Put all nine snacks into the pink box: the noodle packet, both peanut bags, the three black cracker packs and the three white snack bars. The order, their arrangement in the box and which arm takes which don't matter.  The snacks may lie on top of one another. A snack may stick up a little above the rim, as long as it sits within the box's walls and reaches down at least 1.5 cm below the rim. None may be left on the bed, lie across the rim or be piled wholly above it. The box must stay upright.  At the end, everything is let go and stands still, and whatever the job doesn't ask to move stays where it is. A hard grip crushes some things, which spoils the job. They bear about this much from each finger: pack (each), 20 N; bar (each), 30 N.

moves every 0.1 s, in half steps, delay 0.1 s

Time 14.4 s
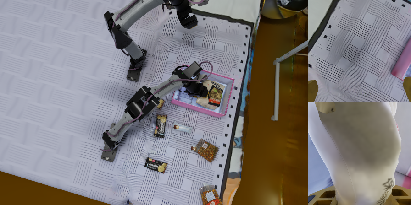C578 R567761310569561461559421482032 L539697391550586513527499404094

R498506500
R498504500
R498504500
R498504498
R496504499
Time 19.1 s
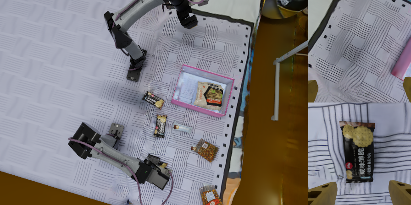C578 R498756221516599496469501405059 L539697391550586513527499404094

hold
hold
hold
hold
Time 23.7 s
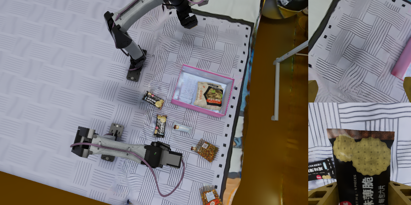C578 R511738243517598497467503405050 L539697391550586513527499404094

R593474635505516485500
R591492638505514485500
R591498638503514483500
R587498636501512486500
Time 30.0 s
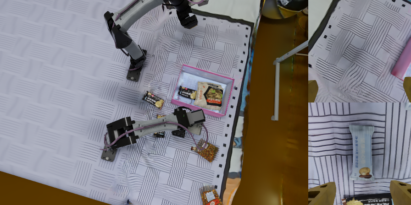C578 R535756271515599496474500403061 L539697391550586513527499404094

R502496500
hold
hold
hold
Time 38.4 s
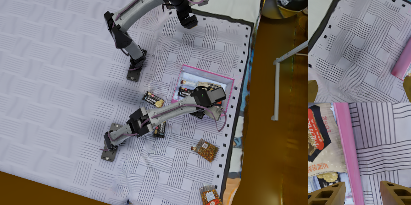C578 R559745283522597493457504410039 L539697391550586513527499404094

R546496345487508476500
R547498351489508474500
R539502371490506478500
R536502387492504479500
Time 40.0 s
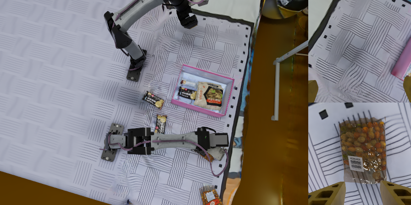C578 R562752245527595483445501416039 L539697391550586513527499404094

R504496497
R504496497
R504496499
R504498499
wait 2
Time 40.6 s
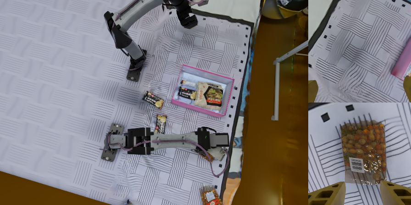C578 R563751245529594483445501416039 L539697391550586513527499404094

R498504498
R498504498
R498504500
R498504500
R498504500
R498504500
R526532489499486494540
R552562476500474488540
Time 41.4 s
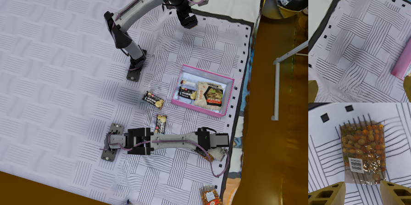C578 R563751245529594483446501416048 L539697391550586513527499404094

R548576473500480492537
R531590480502492500516
R519592494503496504509
R519584503
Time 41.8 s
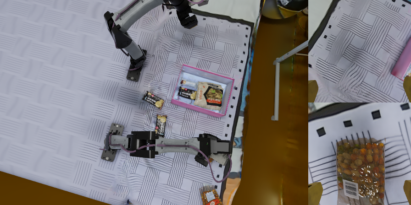C578 R569758239534593483450502414093 L539697391550586513527499404094

R517582503
R515582503503496504500
R500578502503498507500
R490572502504498511500
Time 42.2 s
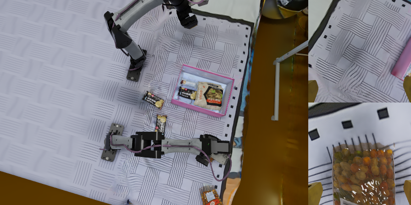C578 R572767238533593483450502413093 L539697391550586513527499404094

R486556503504498509500
R489544504503498507500
R489538506503498507500
R491536506503498507500
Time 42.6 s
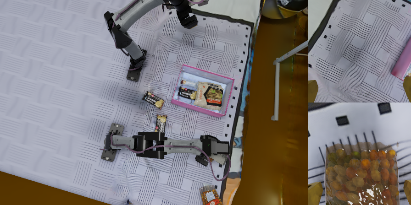C578 R572769238532593483450501413093 L539697391550586513527499404094

R491536506503498507500
R491536506503498507500
R491532506503498506500
R493522505
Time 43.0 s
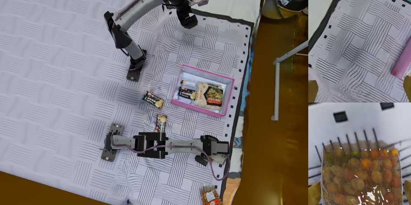C578 R571772238530594483450500413093 L539697391550586513527499404094

R496510503
hold
hold
hold
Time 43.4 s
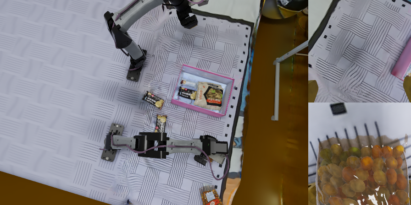C578 R571774239530594484451501413093 L539697391550586513527499404094

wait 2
R498500500500500502495
R498500500500500500495
R498500500500500500492
R498500500500500500492
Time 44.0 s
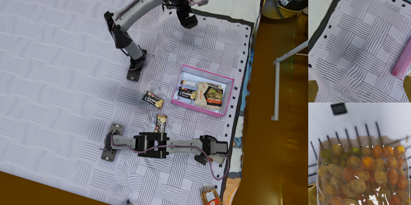C578 R571774239530594485451501413087 L539697391550586513527499404094

R498498500500500500492
R498498500500500500492
R498498498500500500495
R498498500500500500495
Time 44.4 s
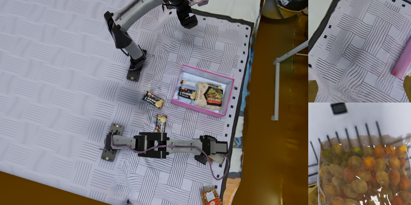C578 R571774239530594485451501413085 L539697391550586513527499404094

R498498500500500500506
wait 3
R478466500500504510500
R458434502499508518500
R452390536499508516500
R456354571496506511500
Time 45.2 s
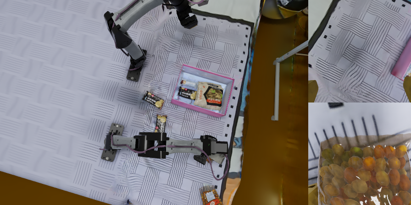C578 R566772239521597485450497414085 L539697391550586513527499404094

R469330608493502497500
R479322638494496491500
R480342652497496486500
R483364650499498486500
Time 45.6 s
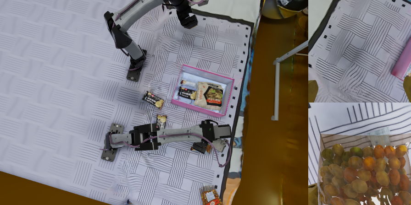C578 R563750260522596485454497411085 L539697391550586513527499404094

R493394656504498477500
R507414668508498466500
R511446677511498463500
R516458684513498463500
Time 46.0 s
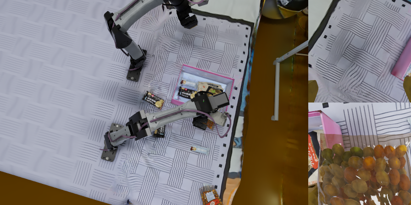C578 R561739288533594490461504408085 L539697391550586513527499404094

R514480685515496463500
R510504681518494466500
R493566638506498487500
R484616601497500507500
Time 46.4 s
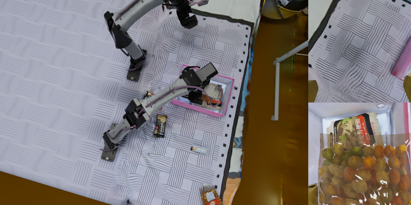C578 R559738315544590499470514406085 L539697391550586513527499404094

R488642557490502514500
R493642528488504514500
R492602510490502510500
R491570506491500506500
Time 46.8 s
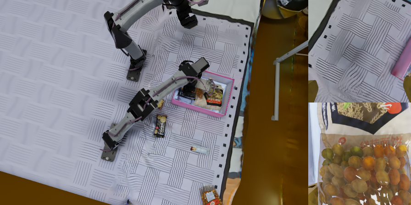C578 R554762323533594493471503404085 L539697391550586513527499404094

R497532507
R499522506
R499520506
R499518506
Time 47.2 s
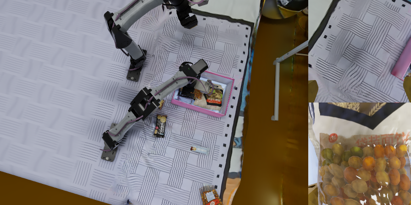C578 R554766323532594492471501404085 L539697391550586513527499404094

R499518506
R499518506
R499518506
R499516504
R497514505
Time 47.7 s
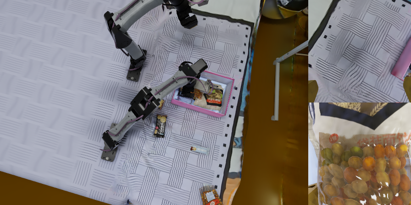C578 R554767324533594490471500404085 L539697391550586513527499404094

R496510503
R496506503
R496504501
hold
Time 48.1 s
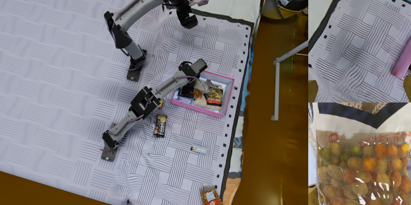C578 R554768324533594490471500404085 L539697391550586513527499404094

hold
hold
hold
R500498500502500502514
R500498500502500502509
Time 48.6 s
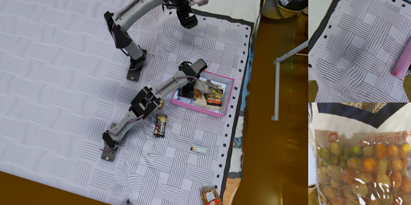C578 R554769324532594491471501404087 L539697391550586513527499404094

R500496500500500500507
R502492498
R502490498
R504492497
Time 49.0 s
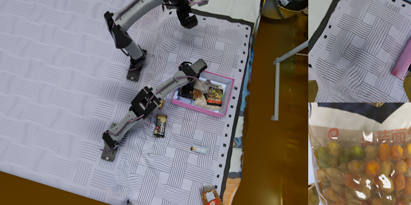C578 R554769325532595491471501404093 L539697391550586513527499404094

R494462489496502501500
R484432481494502501500
R484384481499506494500
R487340484505510485500
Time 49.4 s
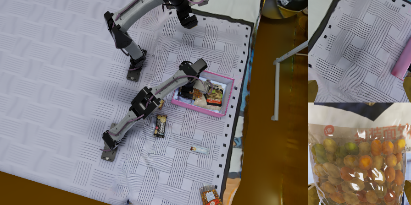C578 R552767323528595489471498404093 L539697391550586513527499404094

R454320484510518478500
R422312484512524475500
R382354488510526480500
R364410491509526484500
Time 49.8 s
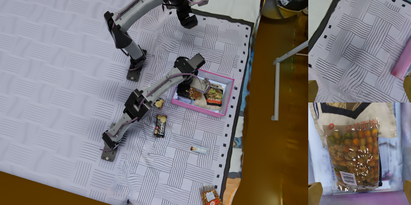C578 R541744322532594491463504407093 L539697391550586513527499404094

R355474489507526493500
R359506488507528493500
R370520488510528490500
R378524490513526485500
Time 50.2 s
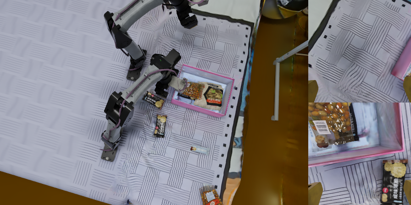C578 R517746320527595486456499410093 L539697391550586513527499404094

R396524489513522483500
R413524490513518483500
R434518486506510487500
R449512479500502490500
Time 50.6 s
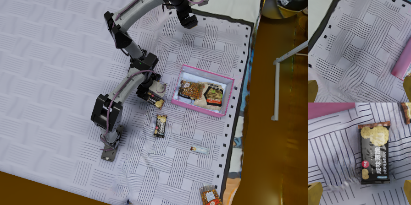C578 R494756317525595483450498414093 L539697391550586513527499404094

R477496486502500489500
R496484491504500489500
R510476498506502487500
R510476500506500487500
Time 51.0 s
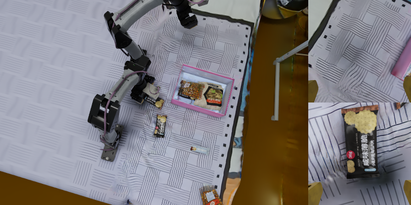C578 R489759315524595481450495414093 L539697391550586513527499404094

R510476498506500487500
R510476498506500489500
R508478499506500491500
R506488497503500493500
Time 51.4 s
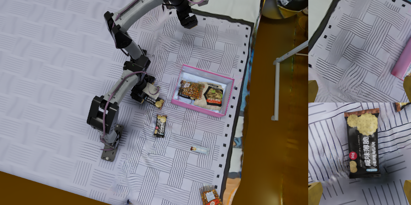C578 R490756315527595483449499414093 L539697391550586513527499404094

R504498497
R502504498
hold
hold
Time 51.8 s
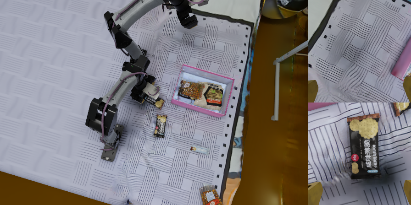C578 R491755315530594484449501414093 L539697391550586513527499404094

R498504500
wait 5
R516530501504484497495
R533556502511466494495
R536566495509472494495
R539552501511484494495
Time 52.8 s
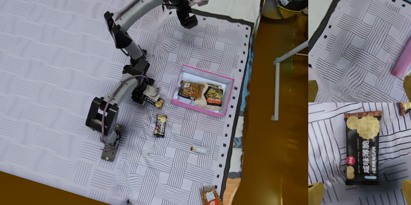C578 R491765311530594484457498410089 L539697391550586513527499404094

R539536515515494493495
R535540512511496494495
R521542494502500500495
R511542484495502505495
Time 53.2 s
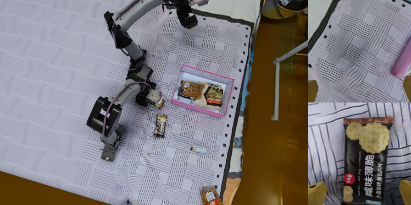C578 R495770311533594489458504409082 L539697391550586513527499404094

R508526486494502503495
R507514495498500502495
R506506499500500502495
R506504499500500502495
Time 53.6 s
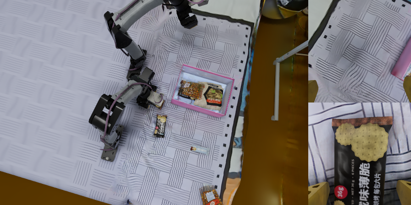C578 R496773310531594487457501410075 L539697391550586513527499404094

R506504497500500502495
R504504497500500502495
R502504500500500502495
R500504500498498502495
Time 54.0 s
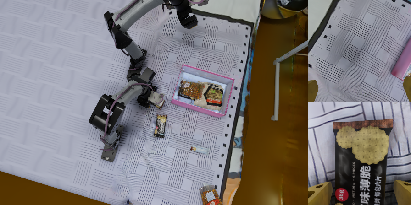C578 R496773309531594487457502410069 L539697391550586513527499404094

R498504500498498502495
R498502500500500502495
R500500502502500500495
R500500502502500500495
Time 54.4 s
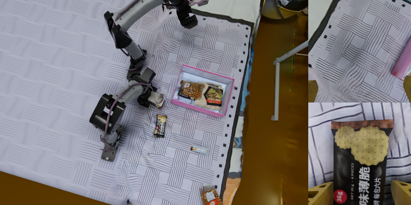C578 R496774309531594486458500409063 L539697391550586513527499404094

R501500504502500500495
R500500502502500500495
R500500502502500500495
R500500502502500500495
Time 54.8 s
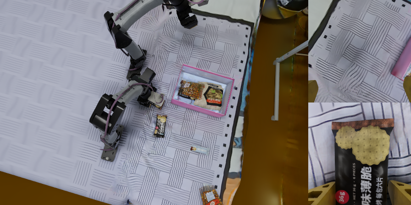C578 R496774309531594486458500409057 L539697391550586513527499404094

R498500502502500500495
R498500502502500500495
R498500502500500500495
R498500500500500500495
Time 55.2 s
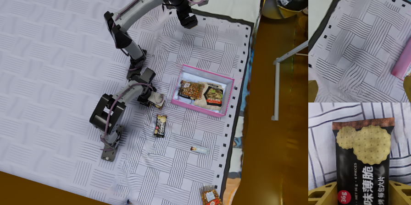C578 R496774309531594486458500409051 L539697391550586513527499404094

R498500500500500500495
R498500500500500500508
R486464480491500506500
R474428458480500512500
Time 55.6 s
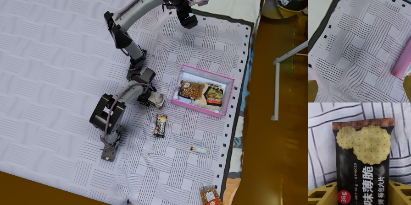C578 R496774309531594486458500409051 L539697391550586513527499404094

R473370456480498512500
R484322466483498507500
R501298484492492500500
R507298484491488496500
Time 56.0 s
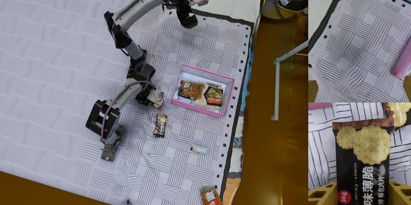C578 R495757308528595483458496409051 L539697391550586513527499404094

R554326504499484486500
R602346523507484474500
R652394530512484467500
R680440535512484465500
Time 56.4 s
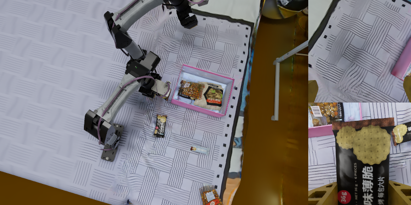C578 R508726314539592496464512408051 L539697391550586513527499404094

R685480532506484468500
R688486538508484468500
R687478544512482467500
R685470544514482465500
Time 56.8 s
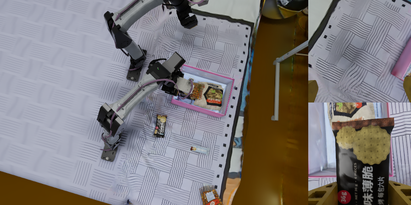C578 R536728317548587500469518407051 L539697391550586513527499404094

R685470544516484464500
R685472540514486467500
R674498536511488471500
R661524533510492476500
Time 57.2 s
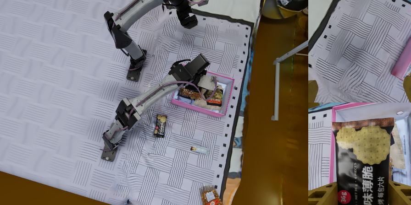C578 R561728321558581508475527407051 L539697391550586513527499404094

R603578519500498492500
R557618512497502505500
R519628503490502514500
R506624499489502516500
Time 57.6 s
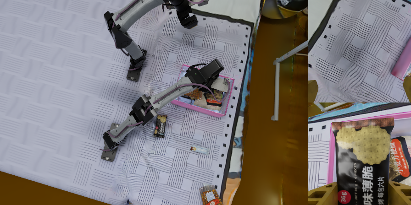C578 R576743323558581507475526407051 L539697391550586513527499404094

R504600501490502512500
R502582500492500510500
R506546501
R509520502
